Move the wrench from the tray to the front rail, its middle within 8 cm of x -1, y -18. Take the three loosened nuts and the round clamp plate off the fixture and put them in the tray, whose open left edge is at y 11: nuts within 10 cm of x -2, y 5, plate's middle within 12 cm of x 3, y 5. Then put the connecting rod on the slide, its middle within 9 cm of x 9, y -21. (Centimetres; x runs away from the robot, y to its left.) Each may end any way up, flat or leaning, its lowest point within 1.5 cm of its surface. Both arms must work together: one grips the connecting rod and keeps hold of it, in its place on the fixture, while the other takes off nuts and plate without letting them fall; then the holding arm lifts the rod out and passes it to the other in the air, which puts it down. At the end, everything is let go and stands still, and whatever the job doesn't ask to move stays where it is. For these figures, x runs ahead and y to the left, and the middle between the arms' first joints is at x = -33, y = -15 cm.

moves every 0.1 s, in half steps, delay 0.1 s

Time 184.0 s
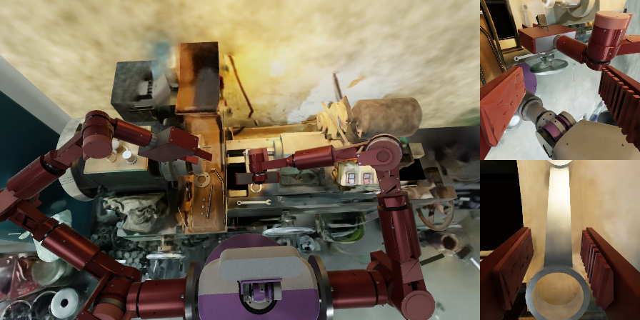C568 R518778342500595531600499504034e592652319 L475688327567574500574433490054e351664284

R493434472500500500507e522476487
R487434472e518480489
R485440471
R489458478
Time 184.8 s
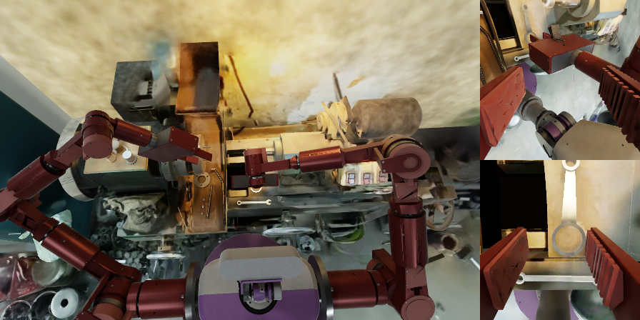C568 R515760334500595531600499504041e595644314 L475688327567574500574433491054e351664284

hold
hold
hold
hold
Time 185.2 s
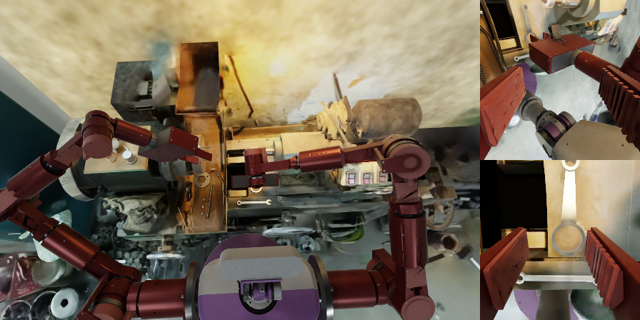C568 R515760334500595531600499504041e595644314 L475688327567574500574433491054e351664284

hold
hold
hold
hold
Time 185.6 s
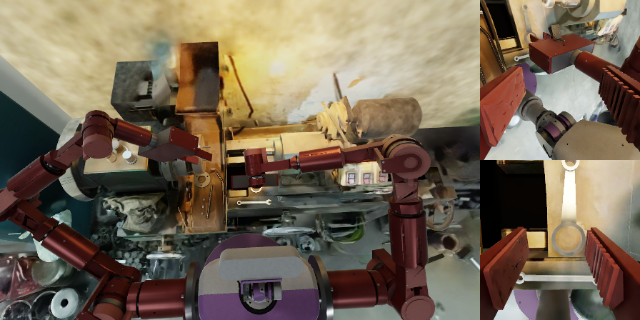C568 R515760334500595531600499504041e595644314 L475688327567574500574433491054e351664284

hold
hold
hold
hold
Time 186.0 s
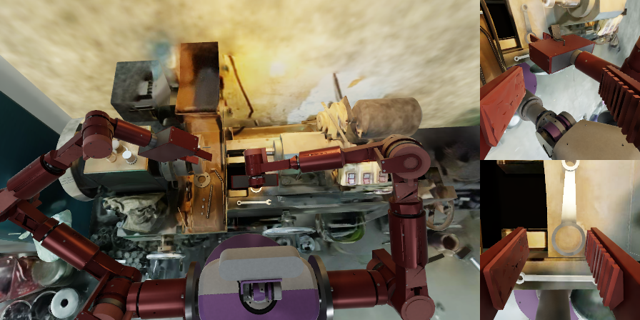C568 R515760334500595531600499504041e595644314 L475688327567574500574433491054e351664284

done
